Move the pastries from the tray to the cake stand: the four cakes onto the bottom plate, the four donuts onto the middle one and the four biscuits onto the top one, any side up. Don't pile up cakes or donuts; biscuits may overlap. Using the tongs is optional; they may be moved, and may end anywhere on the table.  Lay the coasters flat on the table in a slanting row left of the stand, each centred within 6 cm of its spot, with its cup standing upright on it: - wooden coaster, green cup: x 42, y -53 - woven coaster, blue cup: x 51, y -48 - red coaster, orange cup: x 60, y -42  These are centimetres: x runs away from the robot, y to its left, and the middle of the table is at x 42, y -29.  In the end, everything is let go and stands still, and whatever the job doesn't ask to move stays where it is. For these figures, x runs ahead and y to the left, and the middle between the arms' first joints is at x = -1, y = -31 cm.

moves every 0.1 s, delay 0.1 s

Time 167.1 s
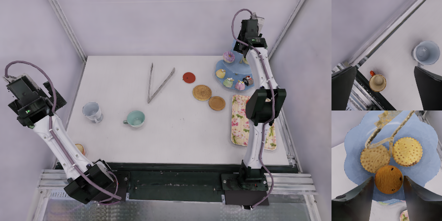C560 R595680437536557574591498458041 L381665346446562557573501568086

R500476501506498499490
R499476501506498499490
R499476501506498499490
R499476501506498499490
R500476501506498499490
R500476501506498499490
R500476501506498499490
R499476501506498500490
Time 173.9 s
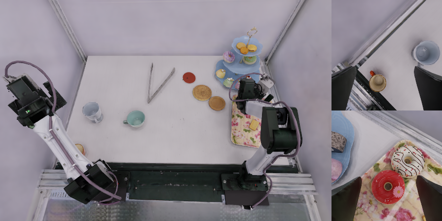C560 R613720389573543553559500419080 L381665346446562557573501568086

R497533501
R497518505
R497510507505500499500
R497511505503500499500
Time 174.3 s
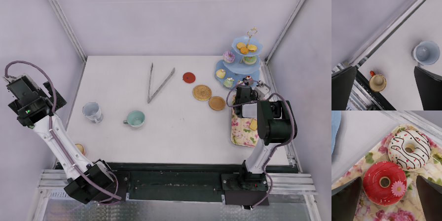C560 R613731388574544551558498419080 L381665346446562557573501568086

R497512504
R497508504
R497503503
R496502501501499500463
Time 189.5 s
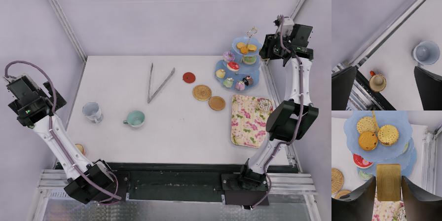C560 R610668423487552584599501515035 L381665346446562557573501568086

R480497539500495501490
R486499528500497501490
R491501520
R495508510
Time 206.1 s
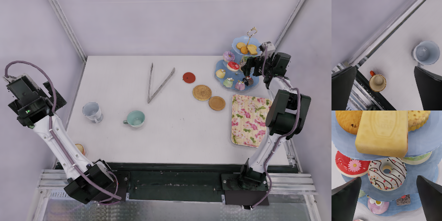C560 R607703425471538588595502530081 L381665346446562557573501568086

R499475438500497499463
R478476439498494498463
R446491450494491499473
R424506460489488499500
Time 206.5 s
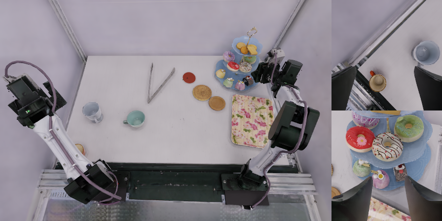C560 R607692409472536589595499530044 L381665346446562557573501568086

R415516467487488499500
R419521468485490499500
R426520467484493498500
R430517468485495498500
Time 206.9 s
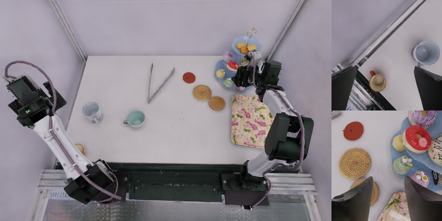C560 R578693403458543580589501546044 L381665346446562557573501568086

R431516468485496497500
R432516468485497497500
R434516469485497497500
R435513471486498497500
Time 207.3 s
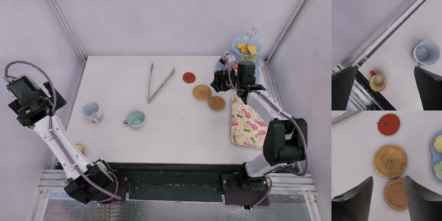C560 R552696396451553570583505555044 L381665346446562557573501568086

R435508475488498497500
R435508479488498496500
R435513479486498496500
R436516479486498495500
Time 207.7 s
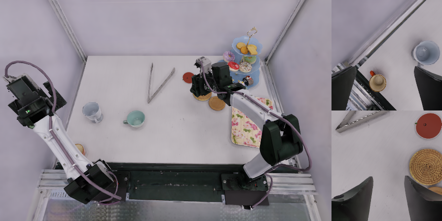C560 R526695389445558560578509562044 L381665346446562557573501568086

R437516478486497495500
R437515478486497494500
R437514478487497494500
R437514477487497494500
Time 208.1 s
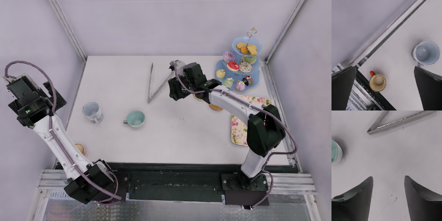C560 R501697384441564549572514568044 L381665346446562557573501568086

R437515476487496494500
R438515476486496493500
R438516477486496493500
R439517476486495492500
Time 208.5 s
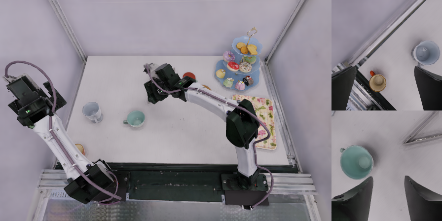C560 R476698379438568539566519572044 L381665346446562557573501568086

R461528479488497492500
R484539483490499491500
R507536488492501491500
R513524495494502493500
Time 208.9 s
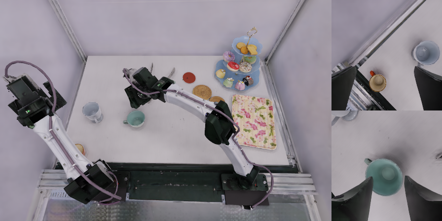C560 R462703374438572531563523574044 L381665346446562557573501568086

R513517498496502494500
R513516498496502494500
R513516498496502494500
R513516498497502494500
R513516499497502494500
R513516499497501494500
R513515499497501494500
R513515499497501494500
R513515499497501494500
R513515499497501494500
R513515499497501494500
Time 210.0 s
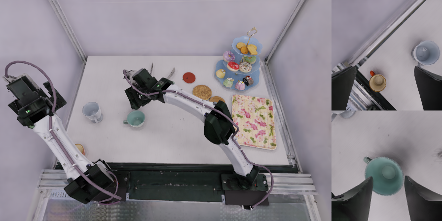C560 R462704374438573530564523574044 L381665346446562557573501568086

R512515499497501495500
R509513499498501496500
R506508499499501497500
R503502501
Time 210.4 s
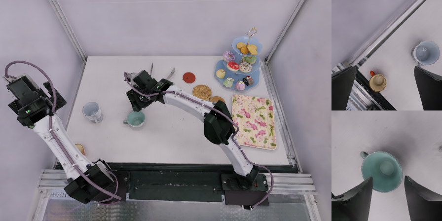C560 R464707373441576528565523573044 L381665346446562557573501568086

R502500502
R502500502
R502500502
R502500502
R501499502
R501499502
R501499502
R501499502
R502512504
R502524505
R502533506
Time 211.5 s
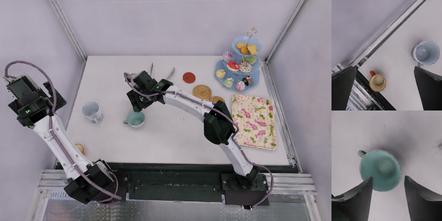C560 R465710372443577528565522572044 L381665346446562557573501568086

R500531507502501502500
R495522510504501504500
R493518509504501505500
R492515509504501505500
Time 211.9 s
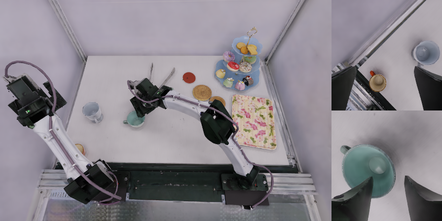C560 R467721372445579527566522572044 L381665346446562557573501568086

R493515508504501504500
R494511507503500503500
R495505506503500503500
R495500506503500503460
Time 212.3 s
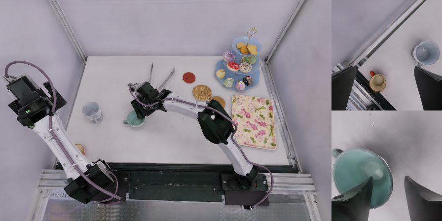C560 R466726373444578528566522572044 L381665346446562557573501568086

R496497505502500503460
R496496505502500503469
R497497503501500502495
R497497503501500502495
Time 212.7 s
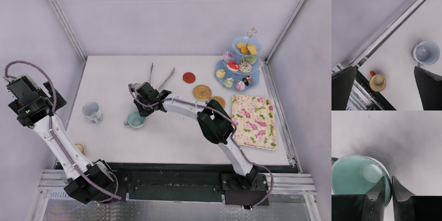C560 R466726373444578529566521572006 L381665346446562557573501568086

R497497503501500502495
R496496503
R496497503
R496478502
R496459502
R507444505
R517431509502500504495
R542442515502500504495
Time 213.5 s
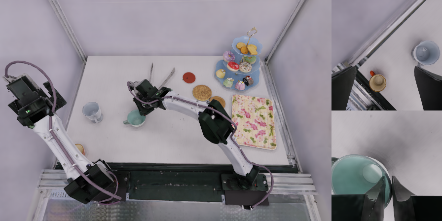C560 R467721374446580528567521571006 L381665346446562557573501568086

R564448519503500505495
R574452521504499507495
R575459520505498508495
R568464521506496509495
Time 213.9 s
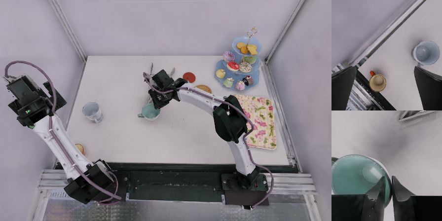C560 R493715381451582529573520566006 L381665346446562557573501568086

R563468520506494509495
R562469520507493509495
R562469519507493509495
R563469517507493509495
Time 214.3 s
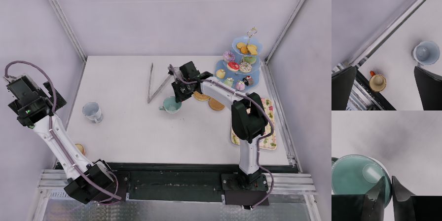C560 R517714388451582530574521564006 L381665346446562557573501568086

R564470516507493508495
R566473515506492507495
R566476512505492506495
R566477510504491506495
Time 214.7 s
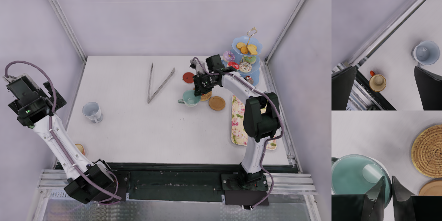C560 R543713396450580533575521563006 L381665346446562557573501568086

R564476512504491506495
R562477516505491507495
R561485517504492507495
R538504508502491506495
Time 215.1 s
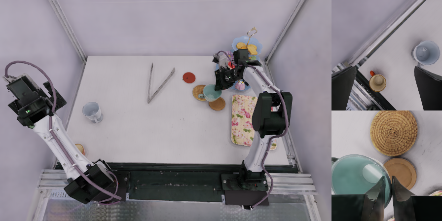C560 R568709402450579536575519563006 L381665346446562557573501568086

R516518500501491506495
R495521495501491506495
R482521495502491507495
R483517499503493507495
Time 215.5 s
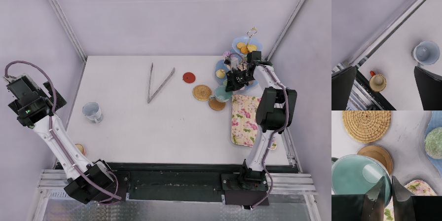C560 R577718402450580532574521564006 L381665346446562557573501568086

R484513503504495507495
R484503504505495507495
R485496504504496507495
R484492503504496507495
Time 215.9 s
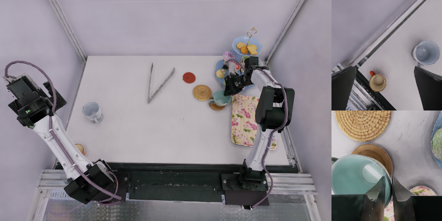C560 R577723402449580532574521564006 L381665346446562557573501568086

R484491502503496507495
R484491501503496507495
R484492500502495507495
R484492499502495507495
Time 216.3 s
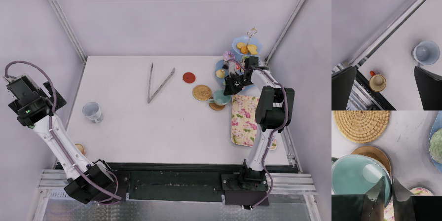C560 R577723403449580533574520565006 L381665346446562557573501568086

R484492499502495507495
R485491499502496507495
R485492499502496507495
R485492499502496507495
R485492499502496507495
R485492498502496507495
R485492498501496507495
R486492498501496506495
R487491499502496505495
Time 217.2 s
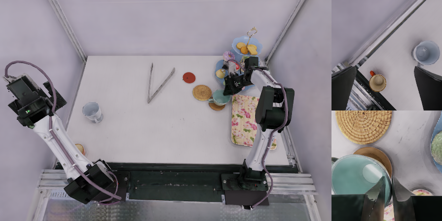C560 R576723403448579533573521565006 L381665346446562557573501568086

R488492499501497505495
R488492499501497505495
R488492499501497505495
R488492499502497505495
R489492499502497505495
R490492499501497504495
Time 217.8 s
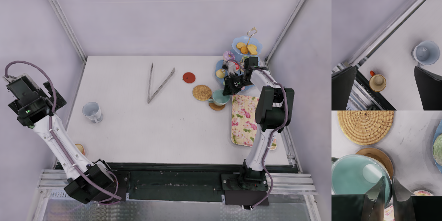C560 R575723402447578533572521566006 L381665346446562557573501568086

R492492500501498503495
R493492500501498503495
R493492500501498503495
R494493500501498503495
R494493500501498503495
R494492500501498503531 L508522489500486500500
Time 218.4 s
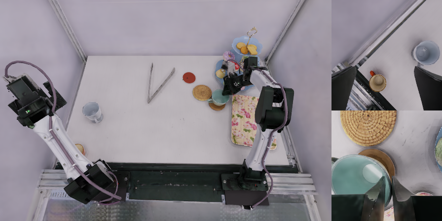C560 R575723402446578533572522566006 L381665346446562557573501568086

R494493500501498503531 L517543479501473501500
R494493500501498503527 L524562469501461502500
R496493500 L521562462503452504500
R496494500 L512558460504445506500
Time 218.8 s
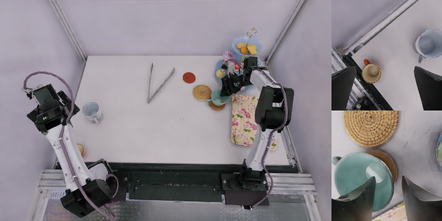C560 R574723402444577532571523567036 L392682341437564544559502580086

R497494500 L509560456504441507500
R497481500 L511564452502440508500
R497468500 L512566448501440509500
R497454500 L508560455501451510500
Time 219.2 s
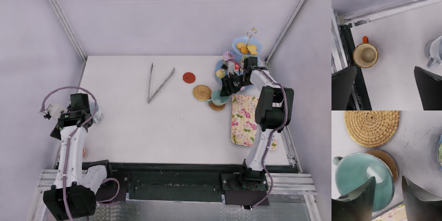C560 R574721402444577532571523567036 L398700334425565515520501598086

R497444500 L504554460501462510500
R507440485 L499536468501473511500
R517438471 L494514477502483510500
R529441449500505500540 L492495488503491509500
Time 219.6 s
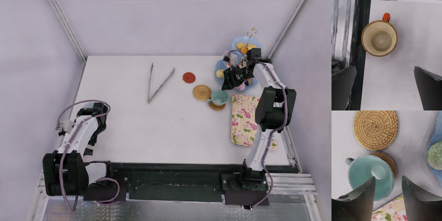C560 R574709403444576532570523568036 L402716327423564491490502600086

R538443437502512498540 L492492489500496508500
R534449428505523495539 L493492488496498507500
R524455425506532493512 L493492487495500507500
R519462429507540491508 L493492486494500507500
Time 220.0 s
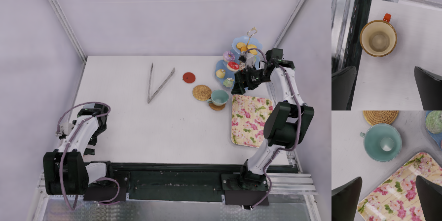C560 R584693382452576544581519556085 L401716328423563491486496599086

R520464438509545489500 L493493487493501507500
R525466443509549489500 L493493486493501506500
R527469444508551489500 L493493486492501506500
R524481463504539492500 L493493486492501506500
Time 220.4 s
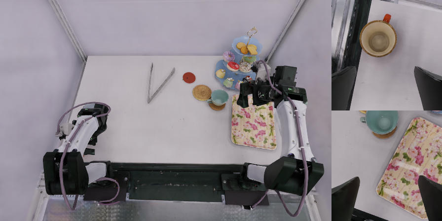C560 R586680361480572566597505523086 L401715328423563491485496599086

R520494480501527495500 L493493486492501506500
R517506493496517498500 L493493486492501506500
R513512498494511499500 L493493486492501506500
R510509498496508498500 L494494487493501505500
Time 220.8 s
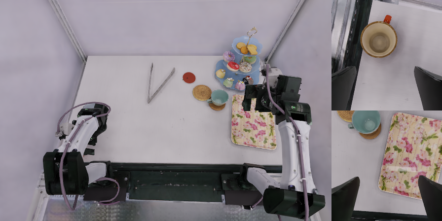C560 R588677356494571570600503505086 L401715327422561490486497599086

R508505498498506498500 L496495490494501504500
R508503497499505498500 L498497493496501503500
R507502497499504498500 L499499495498501502500
R507502497499504498500 L499500496
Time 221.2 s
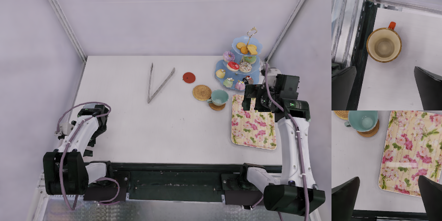C560 R588678356495572569600504503086 L400714325420558489486500599086

R507502497499504498500 L500500496
R507502497499504497500 L500500496
R507502498499504497500 L500500497
R507502497499504498500 L500500497
R507502497499504498500 L500500497
R507502497499504498500 L500500497
R507502498499504498500 L500500497
R507502498499504497500 L500501497
R507502497499504497500 L500501497
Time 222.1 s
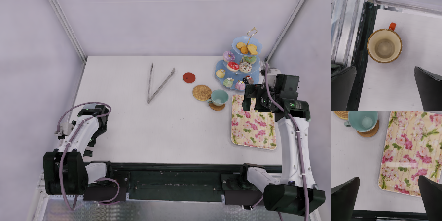C560 R588678356495572569600504503086 L400714325419558489487501599086

R507502497499504498500 L500500498
R506502498499504498500
R506502498499504498500
R506502497499504498500
R506502497499504498500
R507502498499504498500
R506502497499504498500
R506502497499504498500 L500514500
R506502497499504498500 L500528501
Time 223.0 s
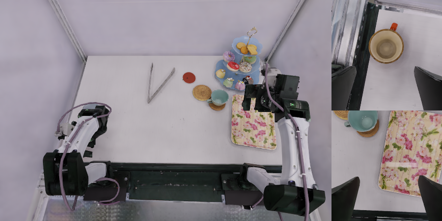C560 R589678356495572569600504503086 L400714324419558488487501599086

R506502498499504498500 L498539502500500499500
R507502498499504498500 L496542507
R506502498499503498500 L491531511505500499500
R505502498499503498500 L487521512505500499500
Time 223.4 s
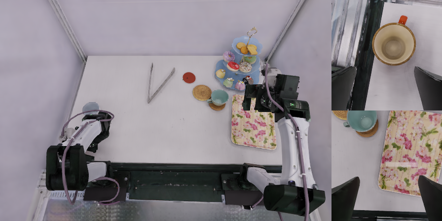C560 R589678356496572569600503502086 L399725321419557486487506599086

R505502498499503498500 L483513511505500499500
R505502498499503498500 L482509510504501500500
R505502498499503498500 L481508508503502500500
R505502498499503498500 L481506508502503500500
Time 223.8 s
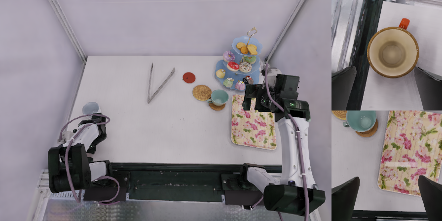C560 R589678356497572569600503502086 L395729321420558486485504599086

R504502498 L480506508502503500500
R503502498 L479506508502503501500
R502501498 L485504509502503501500
R502501498 L490502510502503501500
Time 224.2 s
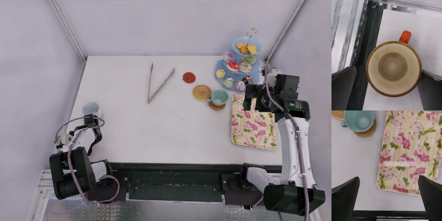C560 R590678356498572569600502500086 L390731320420558485485505599086

R502501499 L494500511503503500500
L495500509503502500500
L496500508503501500500
L497500507503500500500
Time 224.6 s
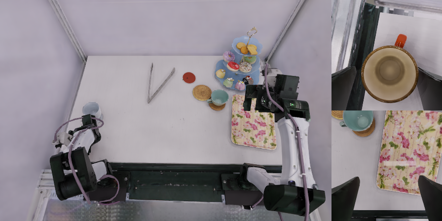C560 R590678356499573569600502500086 L389731321420558487487505599086

L497500506
L497500506
L497500506
L497500506503500500500
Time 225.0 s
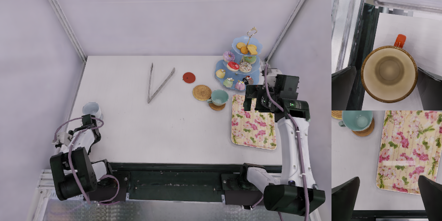C560 R590679356499573569600501499086 L389731321420558487487505599086

L497500506
L497500506
L498501505
L498501505
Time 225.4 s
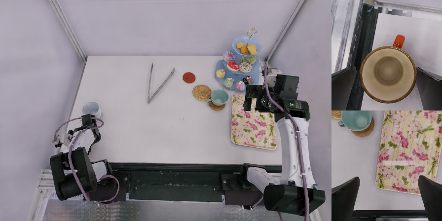C560 R590679356500573569600501499086 L389731322419558487487504599086

L498501504
L498501504
L498501504
L498501504
L498501504
L498501504
L499501503
L500501502
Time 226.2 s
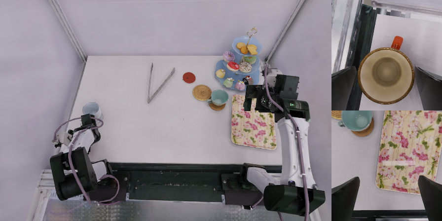C560 R590679356500573569600501499086 L388730322419558488487503599086

hold
hold
hold
L501501501500500499467
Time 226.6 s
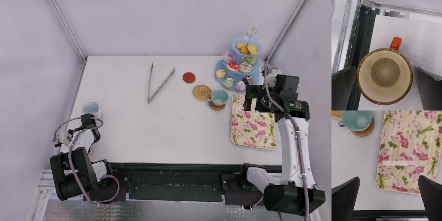C560 R590679356500573569600501499086 L388730323419558488487502599086

L501501501500500499467
L501501501500500499476
L501501501500500499490
L501501501500500499490
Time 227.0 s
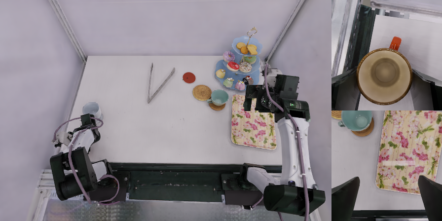C560 R590679356500573569600501499086 L388730323419558488487502599064

L501501501500500499490
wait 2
L501492501
L501483501
L502464501
L501445504502501500490
L517439518503509502490
L534444526501516502490
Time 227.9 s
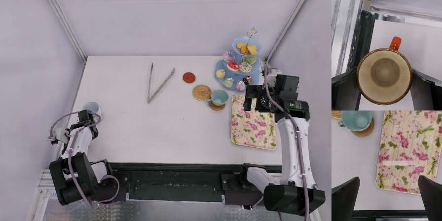C560 R590679356500573569600501499086 L388718326419558491488498599064

L554458535498524502490
L560465538499526503490
L559469539501525504490
L558469541503524505490
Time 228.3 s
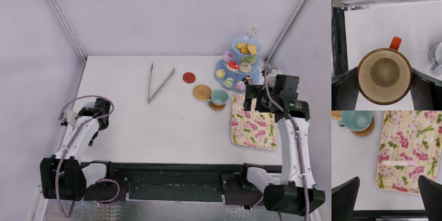C560 R590679356500573569600501499086 L408709341422559517522500598064

L557469545506525505490
L558470550507526506490
L558474553507528506490
L560476557507530506490
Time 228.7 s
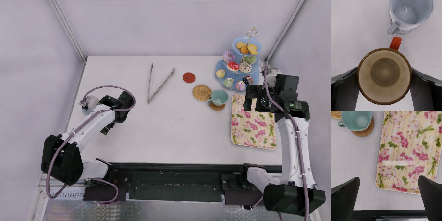C560 R590679356500573569600501499086 L427704355429558540548499588064

L563479562508532506490
L567480565509534505490
L570481568510535505490
L573481570511535504490
